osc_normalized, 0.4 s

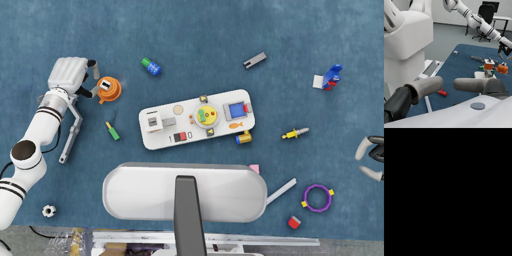R 258 -306 289, -26 96 -10, 96 27 6, 13, tips 0 97 119, -16 110 148, -14 79 81, -30 80 71, -46 83 61. L 479 298 79, 1 -58 -81, 100 2 0, 19, tips -1 93 121, 21 113 145, 18 80 82, 34 81 71, 54 79 71. Camera 199 41 1120, 15 0 -99, 1 -100 0

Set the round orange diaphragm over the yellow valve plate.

[0.000, 0.000, 0.000, 0.000, 0.000, 0.000, 0.65, 0.000, 0.000, 0.000, 0.000, 0.000, 0.000, 0.000, 0.000, 0.000, 0.000, 0.000, 0.000, 0.000, 0.000, 0.000, 0.000, -0.027, -0.079, 0.005, -0.003, -0.003, -0.65, 0.027, -0.108, 0.115, -0.017, 0.177, 0.033, 0.000, 0.000, 0.000, 0.000, 0.000, 0.000, 0.000, 0.000, 0.000]
